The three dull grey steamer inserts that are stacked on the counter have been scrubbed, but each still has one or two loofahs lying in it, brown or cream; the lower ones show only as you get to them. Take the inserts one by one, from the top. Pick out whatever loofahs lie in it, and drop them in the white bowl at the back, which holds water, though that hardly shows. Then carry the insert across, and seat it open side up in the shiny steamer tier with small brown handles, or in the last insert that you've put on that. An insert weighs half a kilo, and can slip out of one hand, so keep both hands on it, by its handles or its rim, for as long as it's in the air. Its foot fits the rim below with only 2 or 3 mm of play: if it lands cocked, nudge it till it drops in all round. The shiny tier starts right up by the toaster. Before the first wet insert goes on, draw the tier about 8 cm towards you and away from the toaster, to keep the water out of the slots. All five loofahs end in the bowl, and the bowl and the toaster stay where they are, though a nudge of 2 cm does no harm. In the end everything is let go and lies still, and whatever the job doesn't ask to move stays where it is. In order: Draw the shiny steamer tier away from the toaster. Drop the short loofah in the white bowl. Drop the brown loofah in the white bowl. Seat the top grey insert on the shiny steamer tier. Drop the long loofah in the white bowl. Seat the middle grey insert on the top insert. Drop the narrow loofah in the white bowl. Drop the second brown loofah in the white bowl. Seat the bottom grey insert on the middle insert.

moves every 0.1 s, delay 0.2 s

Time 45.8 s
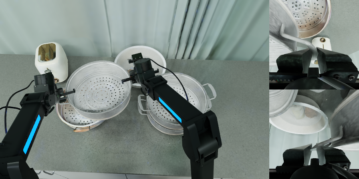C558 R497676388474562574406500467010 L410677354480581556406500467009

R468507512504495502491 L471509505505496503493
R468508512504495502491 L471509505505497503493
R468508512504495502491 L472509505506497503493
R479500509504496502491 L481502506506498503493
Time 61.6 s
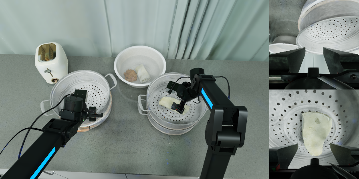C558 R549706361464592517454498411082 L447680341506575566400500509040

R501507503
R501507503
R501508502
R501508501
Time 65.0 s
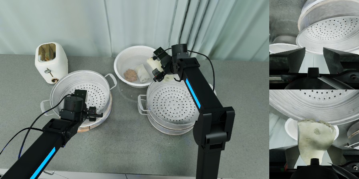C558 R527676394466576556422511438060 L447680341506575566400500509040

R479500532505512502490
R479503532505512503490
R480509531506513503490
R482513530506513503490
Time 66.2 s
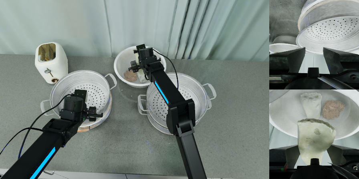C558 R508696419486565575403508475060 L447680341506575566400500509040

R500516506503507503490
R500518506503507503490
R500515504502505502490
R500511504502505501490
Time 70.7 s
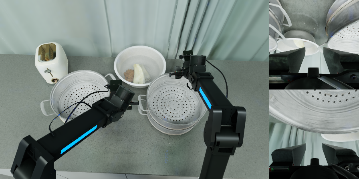C558 R562684397492566574401502487041 L483680352497576565400501495040

R528492484502497500500 L516505504499496501500
R528493484501497501500 L515504505499496501500
R528493484501497501500 L515505505499496502500
R528495482501497501500 L515506504499496502500
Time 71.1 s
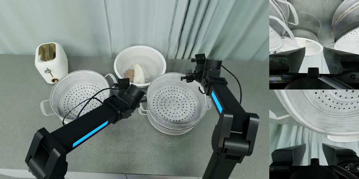C558 R574683391491566575401502487041 L491681354496577564400502491040

R527498482501497500500 L515508504499496502500
R526499482501497501500 L514509504499496502500
R514497489501497501500 L507507502499497502500
R511498490501497501500 L505507501499497502500
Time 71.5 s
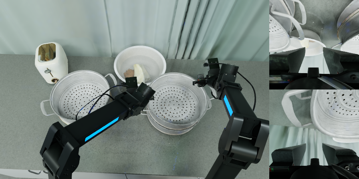C558 R586683384491566575401501487041 L498682356493577564401501488040

R509501489501496501500 L505508502500497502500
R513502488501497501500 L506509502500497502500
R509499493 L502507501499498502500
R505498495502497500500 L501506501
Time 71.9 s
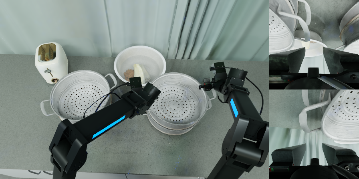C558 R592685380489566574401500486041 L501685357491577563401501485040

R502499495502497500500 L501506501
R504500494 L501507500499498502500
R504499495 L501506500500498502500
R502498496501497501500 L501506500500498502500
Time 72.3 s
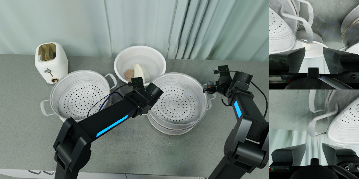C558 R595687377489566574401500485041 L503686358491577563401501485040

R502498496501497501500 L501506500500498502500
R502499495 L501506500
R500500496 L499505500
R498499498 L498504500
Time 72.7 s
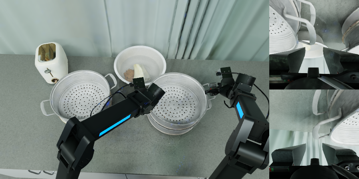C558 R597688376489566574401500485041 L504687358490577563401501483040

R497497500 L498503500
R497497500 L497503499
R497497500 L497504499
R497496499 L497504499
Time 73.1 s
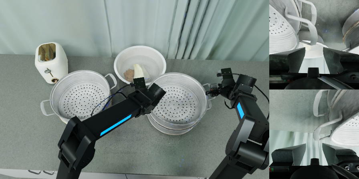C558 R597688376489566574401500485041 L504687359490577563401501483040

R498497499 L498503499
R499498499 L499501499
hold
hold
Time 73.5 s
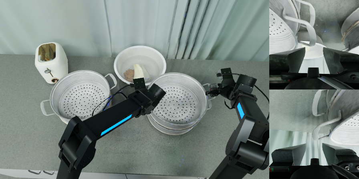C558 R597688376487566574401500483041 L504688358488577563402499483040

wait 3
R500507500 L500508500
R500513500 L500513500
R501514501 L500516500
R501513501 L500513501
R501510502 L501510501
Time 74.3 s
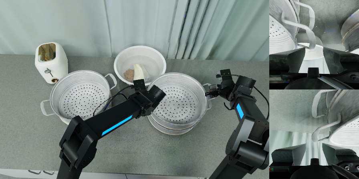C558 R596691375487566574401499483041 L503691358488577562402498482040

R501509502 L500509501
R500509501 L500509501
R500509501 L500508501
R500509501 L499508500
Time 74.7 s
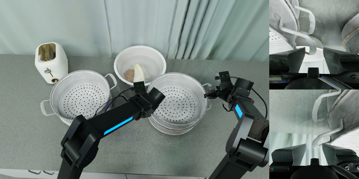C558 R597694375487565574401500483041 L504694358488577563402499482040

R500507501 L499506500
R500504501500500500460 L499504501500500500460
R500502501500500500460 L500501501500500500460
R500502501500500500474 L499501501500500500475
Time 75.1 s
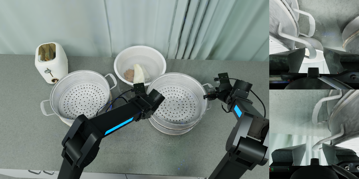C558 R597696376487565575401500483026 L504696358488577563402499482026

R503502501500502499492 L496501501500499501492
R504502501500502499491 L496501500499499501492
R504501501500502499491 L496501500499499501492
R503501501 L497501500
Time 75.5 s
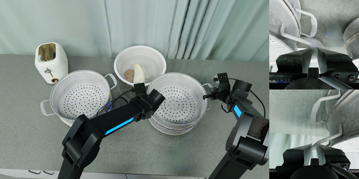C558 R595696376485565575402499481010 L505697358489577563401500483009

R503501500 L498500500
R503501500
R503501500
R503501500
